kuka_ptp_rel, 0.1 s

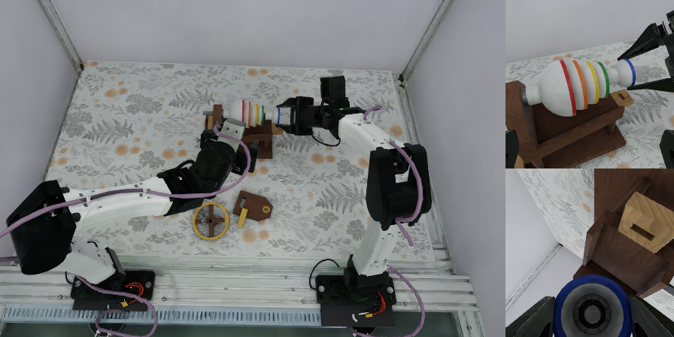R joints 11 104 73 -13 -38 101, 443 -111 149, 42 72 -56, -79 -1 -61, 47. L joints -57 83 51 11 -35 -13, 315 3 221, 89 -33 -31, -34 -94 0, 91. Camera -188 -18 956, 49 -2 -87, 1 -100 3

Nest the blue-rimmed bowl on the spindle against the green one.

R: PTP_REL {A1 0.39, A2 0.06, A3 0.03, A4 0.26, A5 0.28, A6 0.33}
R: GRIP(40.5)
